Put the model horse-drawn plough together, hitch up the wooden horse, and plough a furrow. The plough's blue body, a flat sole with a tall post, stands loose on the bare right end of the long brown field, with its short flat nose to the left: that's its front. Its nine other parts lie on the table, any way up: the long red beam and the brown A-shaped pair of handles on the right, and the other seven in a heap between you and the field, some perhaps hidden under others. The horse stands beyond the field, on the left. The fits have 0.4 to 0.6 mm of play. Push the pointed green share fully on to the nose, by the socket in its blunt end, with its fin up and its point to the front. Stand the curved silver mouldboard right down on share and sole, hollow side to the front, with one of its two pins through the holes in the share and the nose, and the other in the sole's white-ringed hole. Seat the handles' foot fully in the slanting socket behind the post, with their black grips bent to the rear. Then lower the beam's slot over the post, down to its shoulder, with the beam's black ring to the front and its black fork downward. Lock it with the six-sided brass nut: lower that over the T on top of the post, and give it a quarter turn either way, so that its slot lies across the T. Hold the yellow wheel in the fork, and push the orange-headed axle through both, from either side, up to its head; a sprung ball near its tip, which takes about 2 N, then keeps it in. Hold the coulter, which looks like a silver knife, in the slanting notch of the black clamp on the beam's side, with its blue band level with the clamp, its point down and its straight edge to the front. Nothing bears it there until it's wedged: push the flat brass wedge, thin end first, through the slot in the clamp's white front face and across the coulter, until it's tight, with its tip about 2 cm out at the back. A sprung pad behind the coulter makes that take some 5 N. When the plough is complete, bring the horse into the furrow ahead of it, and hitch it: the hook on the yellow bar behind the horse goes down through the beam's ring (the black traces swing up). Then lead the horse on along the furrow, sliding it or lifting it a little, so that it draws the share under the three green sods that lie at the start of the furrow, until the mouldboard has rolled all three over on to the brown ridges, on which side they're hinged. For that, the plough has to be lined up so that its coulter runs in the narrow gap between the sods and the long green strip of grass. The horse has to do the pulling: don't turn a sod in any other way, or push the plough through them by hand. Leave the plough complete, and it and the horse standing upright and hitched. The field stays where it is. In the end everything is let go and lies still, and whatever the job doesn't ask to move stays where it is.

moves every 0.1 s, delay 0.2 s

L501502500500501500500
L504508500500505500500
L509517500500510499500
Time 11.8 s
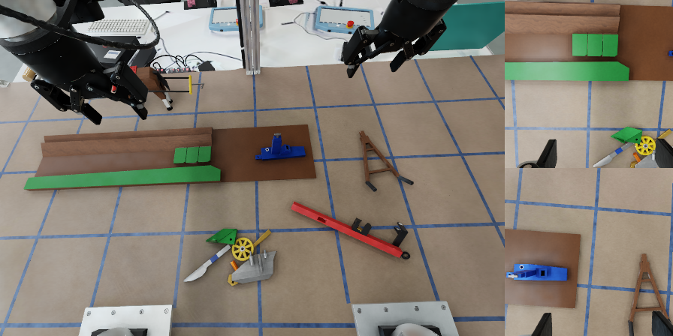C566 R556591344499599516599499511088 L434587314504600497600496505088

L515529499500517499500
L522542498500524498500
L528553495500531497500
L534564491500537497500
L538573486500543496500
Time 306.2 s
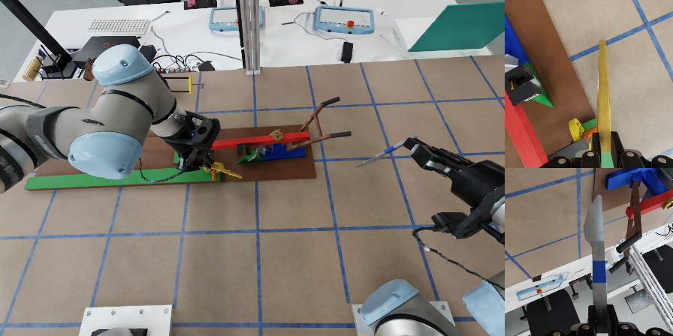C566 R580609312473546584409459492013 L461637315520598495466502406014

L468482515498467496490
L475486511498474496490
L482489508499481497490
L488493505499488498490
L493496503499493499490
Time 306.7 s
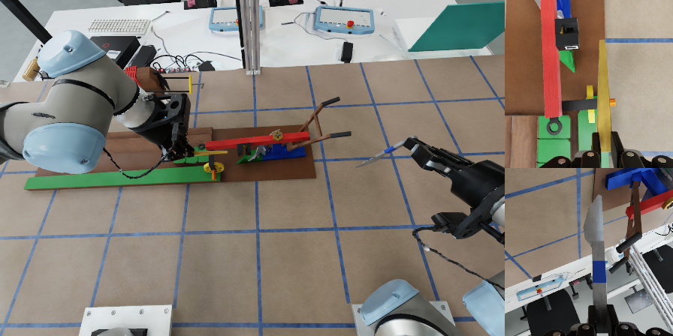C566 R580609312473546584409459492013 L451631321525597502504501400014

L496498501500497500490
L498499500
hold
L503512505
L510541515
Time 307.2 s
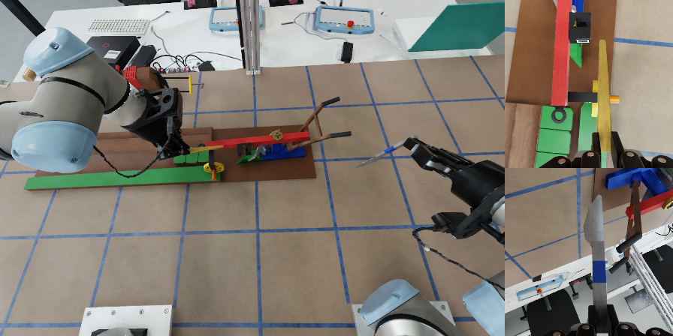C566 R580609312473546584409459492013 L448630322526597504512500401014

L519569521
L522578521
L518563516
L513543509
L507525504
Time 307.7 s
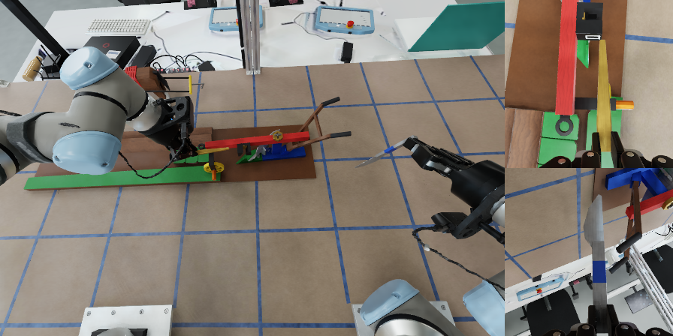C566 R580609312473546584409459492013 L451642326526597504512501401014

L504513501
L503507500
L502503500
hold
hold
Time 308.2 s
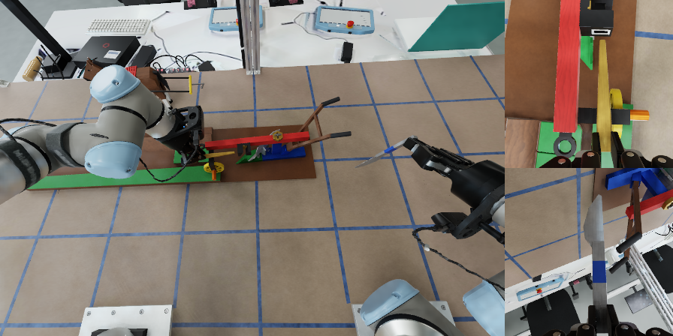C566 R580609312473546584409459492013 L454650328526597504512501401014

L500498499
L499498500
L499498500
L499498500
L499498501
L499498501
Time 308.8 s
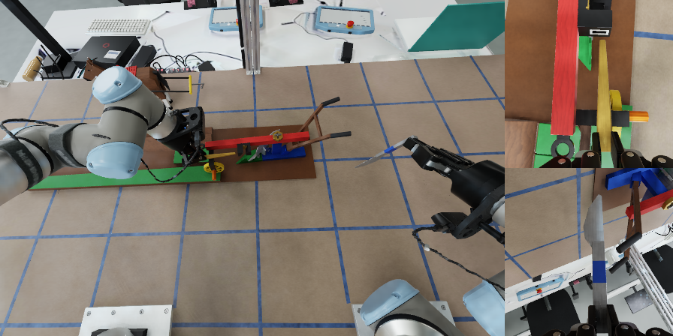C566 R580609312473546584409459492013 L454651328526597503512500401014

hold
R499501500
R495502501498499499490
R489505503496498499490
R482508507493498498490
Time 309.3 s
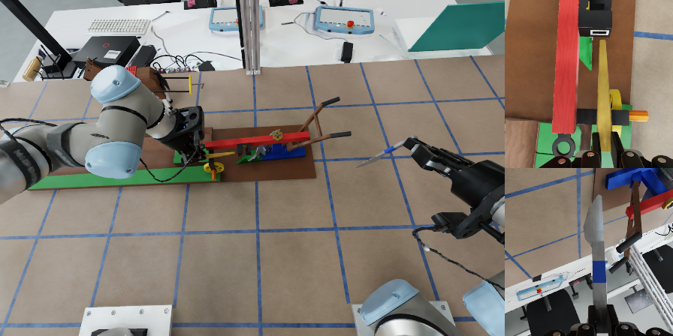C566 R580609312473546584409460492013 L454650328526597504512501401014

R474511511492497497490
R466513515490497496490
R458514519490497495490
R449515523491498495490
R440515526492498494490
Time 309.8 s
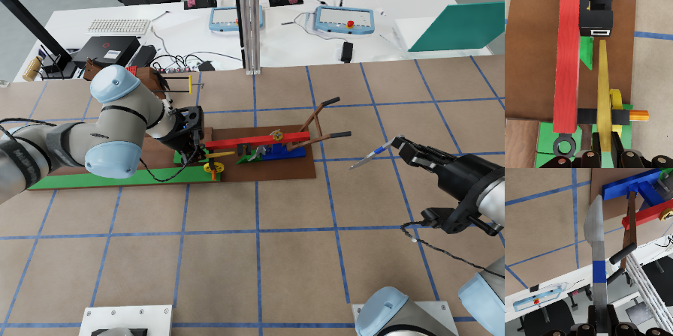C566 R574611314472552580408461493013 L454650328526597504512501401014

R430515529494499495490
R420514529497500495490
R410513527500501496490
R401512523503502498490
R394511516505503500490
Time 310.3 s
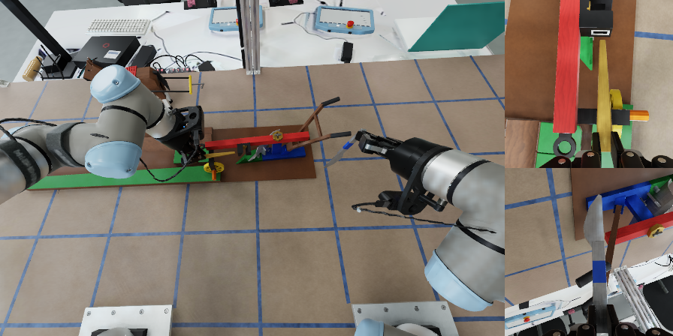C566 R555615322473560575406466494013 L454650328526597504512501401014

R389510507507503502490
R389509498508503504490
R392508490509503506490
R401508483509502507490
R413507479508502508490
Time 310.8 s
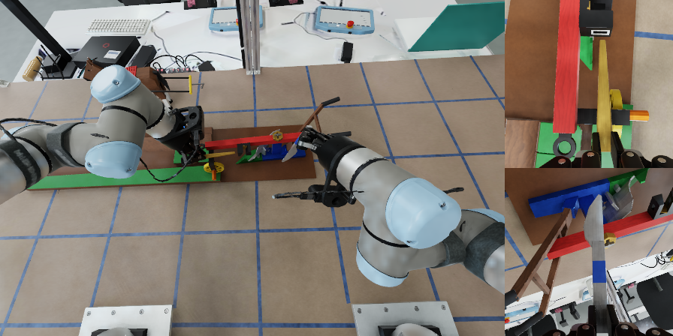C566 R524619327476556579406467495013 L454650328526597504512501401014

R429506478507502507490
R448505482505501506490
R467503487503501504490
R481502492
R491502496
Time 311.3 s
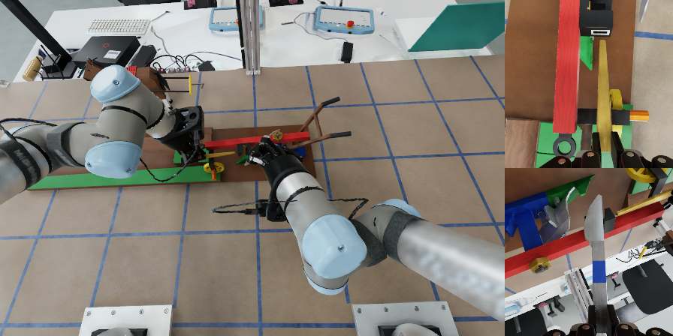C566 R500620321473548584408461493013 L454650328526597504512501401014

R496501498
R498501500
hold
hold
R496513505
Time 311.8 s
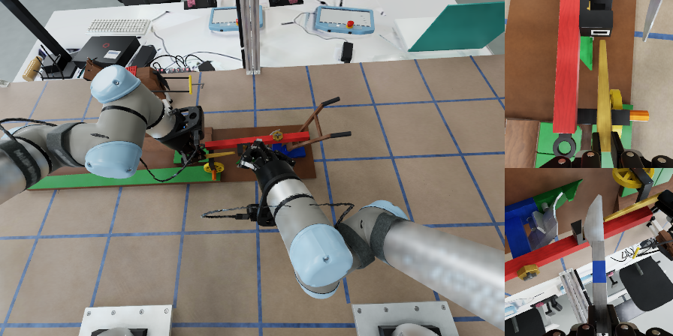C566 R496621320473547584409459493013 L454650328526597504512501401014

R488540514
R480569520
R479577520
R484563515
R490543509
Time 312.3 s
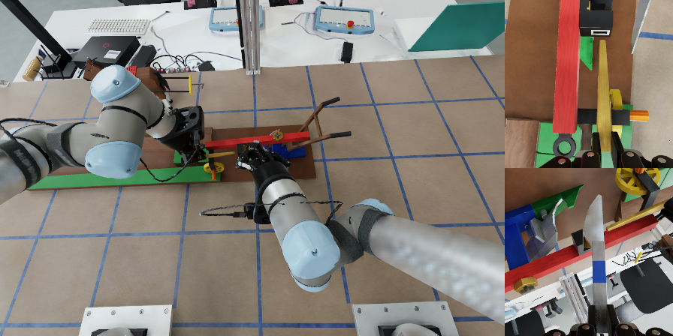C566 R495626322473547584409459494013 L454650328526597504512501401014

R495524504
R498511502
R500504501
hold
R501496500
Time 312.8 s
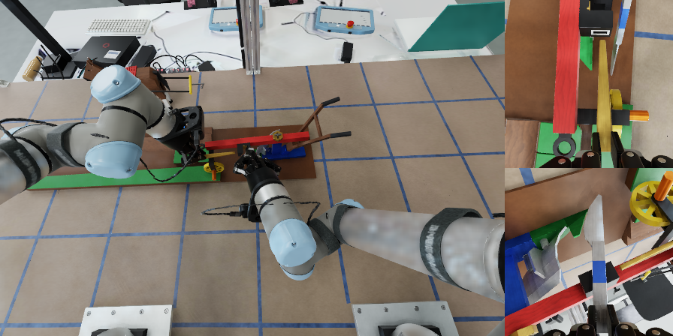C566 R490642326473547584409459494013 L454650328526597504512501401014

R501495499
R501495499
R501495499
R501497499
hold
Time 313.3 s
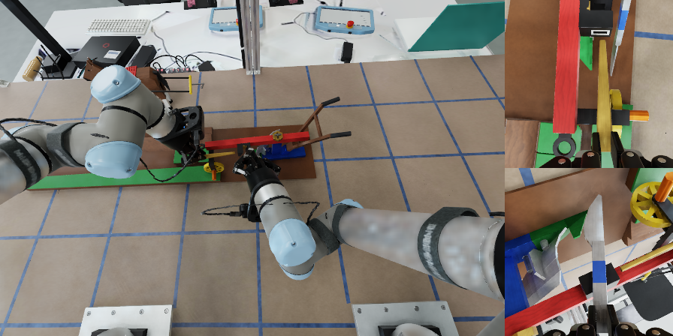C566 R490642326473547584409459493013 L454650328526597504512501401014

hold
hold
hold
hold
hold
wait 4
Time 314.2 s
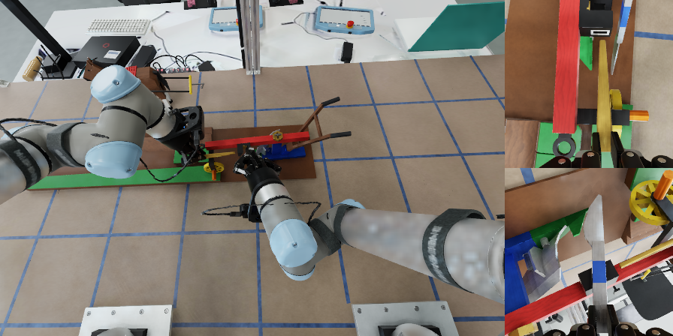C566 R491641325473547584409459493013 L454650328526597504512501401014

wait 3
R500500502
R500500503
R500500504
R500500504499499500490
R500500504
R500500504
R500499504
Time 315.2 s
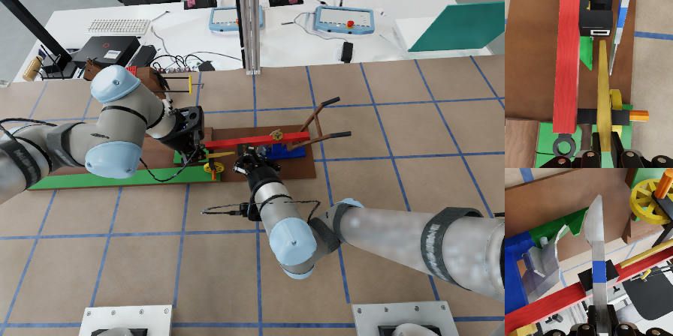C566 R490642326473547584409459493013 L454650328526597504512501401014

R500499504
R500499504
R500499505
R500499505
R500500505
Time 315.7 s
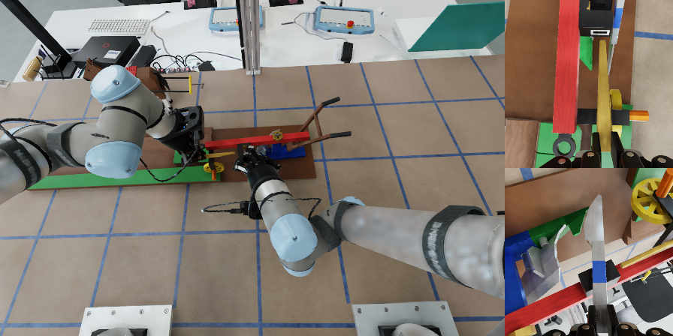C566 R490642327472548584409459493013 L454650328526597504512501401014

R500500504
R500501503
R500501502
hold
hold
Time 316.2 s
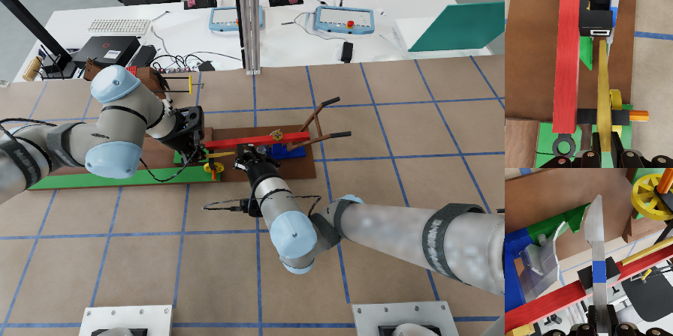C566 R490641329472547584409459493013 L454650328526597504512501401014

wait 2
R500501501500500499490
R500501503
R500500504
R500500505
R500500505
R500500505
R500500505
R500500505
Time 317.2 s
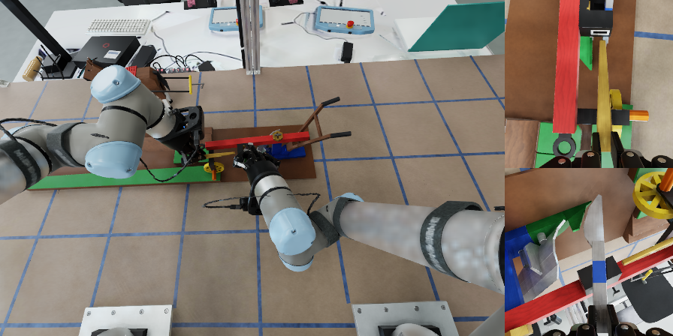C566 R490642330473548584409460493013 L454650328526597504512501401014

R499500505500499501490
R499500505
R499500503
R499499503
R499499503
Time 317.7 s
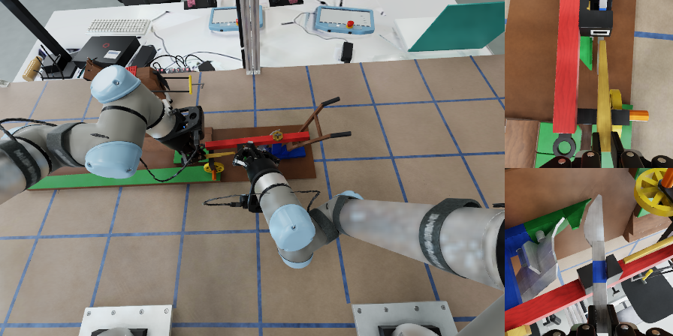C566 R490642332472548583409460493013 L454650328526597504512501401014

R500499504
R500499504
R500499504
R499500504
R499500503
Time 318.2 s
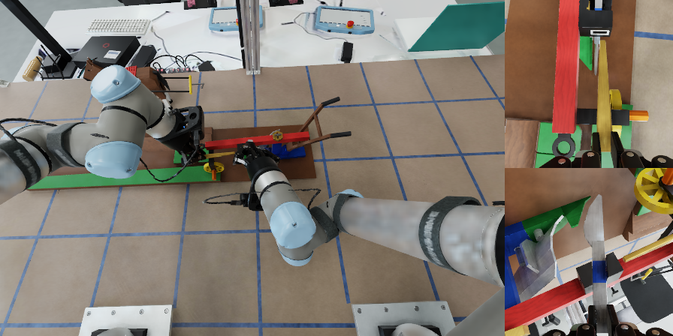C566 R490642333472547583409459492013 L454650328526597504512501401014

R499500503
R499500502
hold
hold
hold
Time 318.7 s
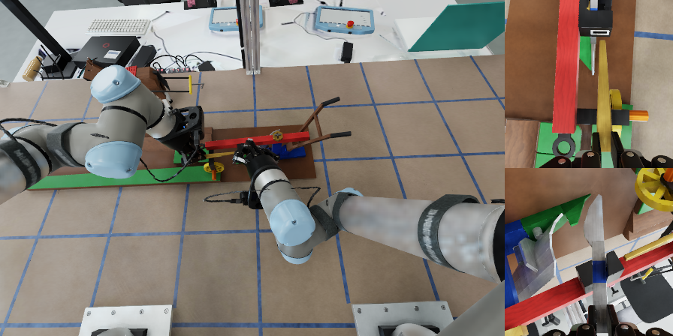C566 R490642334472548583409459492013 L454650328526597504512501401014

hold
R500499500
R501498500500501501490
R501498500
hold
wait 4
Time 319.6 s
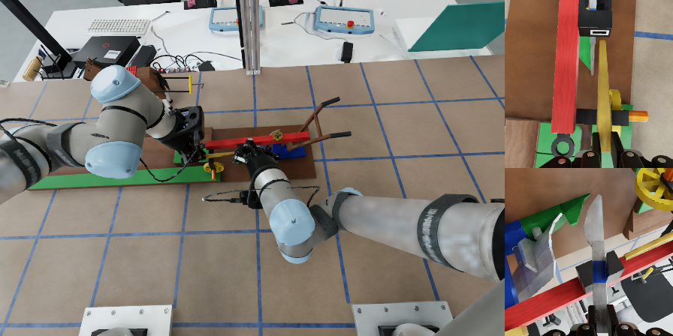C566 R490642334472547583409459493013 L454650328526597504512501401014

hold
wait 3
L503500501499500499490
L505500502497500499490
L506500502
L506500502
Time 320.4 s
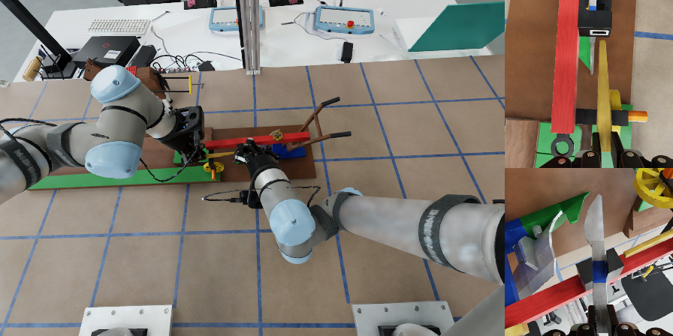C566 R490641334472547584409458493013 L454650328526597504512501401014

L506500502
L505501501
L505501501
L505501501
L507501501
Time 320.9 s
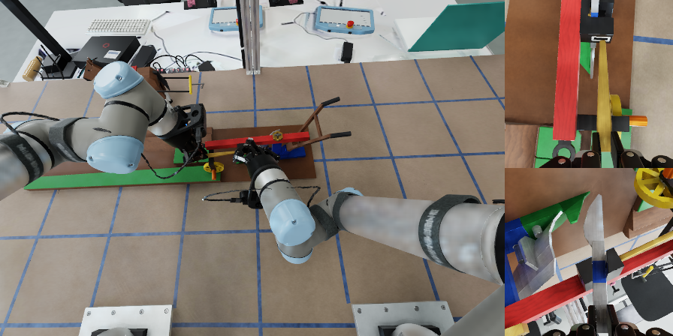C566 R490641334472547584409458493013 L455650328526596502512498401014

L510501502
L512501502
L514500503
L514500503
L515500503
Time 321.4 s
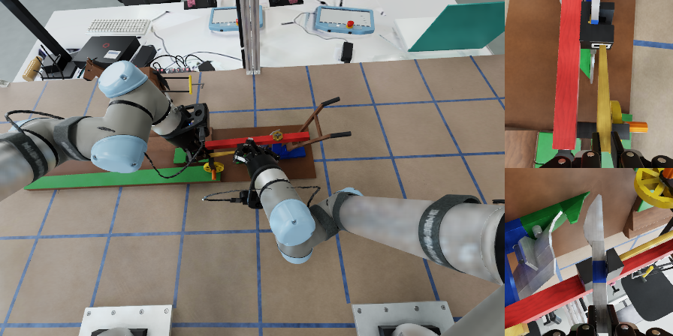C566 R490641334472547584409458493013 L458650329526596501512498401014

L515501503
L515501502
L515501502
L514501502
L511501502
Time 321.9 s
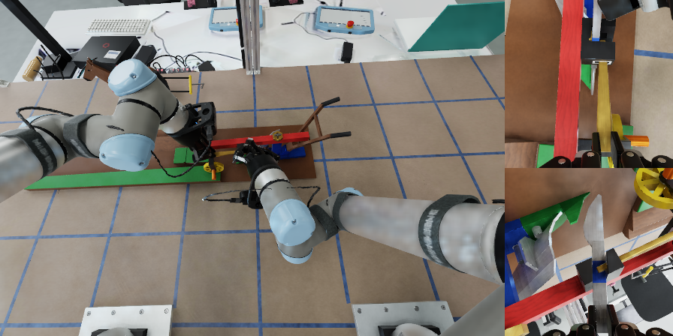C566 R490641334472547584409458493013 L462650329526596501512498401014

L510501502
L510501502
L509501502
L509501502
L509500502
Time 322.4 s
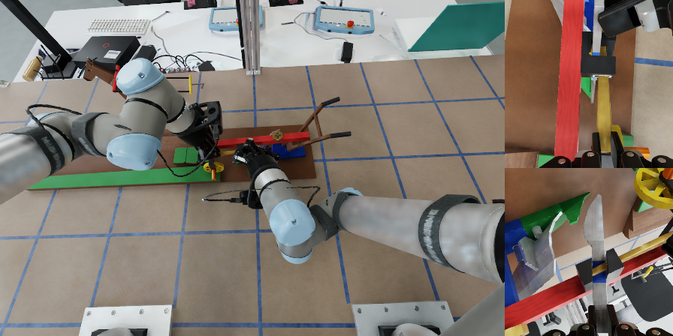C566 R490641334472547584409458493013 L465650330526596501512498401014

L508500502
L508500502
L507500502500501500490
L506501501500502500490
L506501501
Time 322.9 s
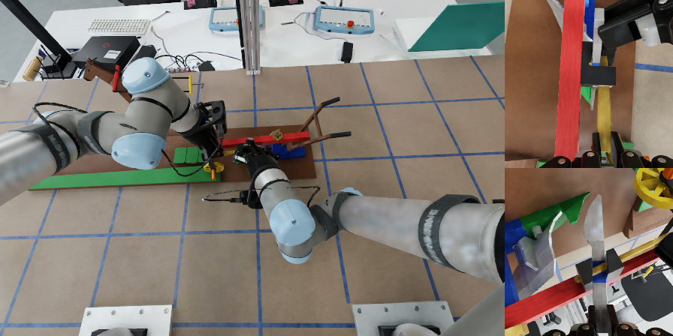C566 R490641334472547584409458493013 L468650330526596501512498401014

L506501501500503500490
L506501501
L506501500
L505501500500500500490
L505501500500498500490
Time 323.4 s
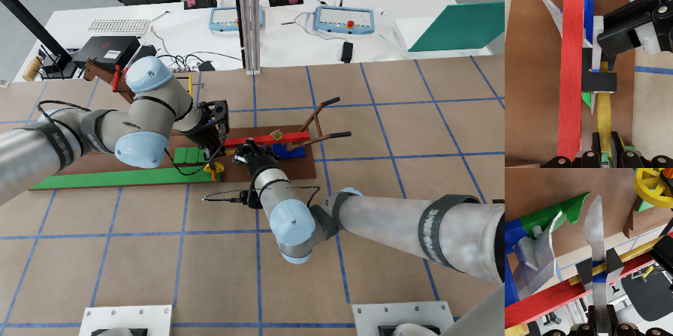C566 R490641334472547584409458493013 L469650330526596501510498401014

L505501500500497500490
L504501501500496500490
L504501501500496500490
L504501500500498500490
L504501500500500500490
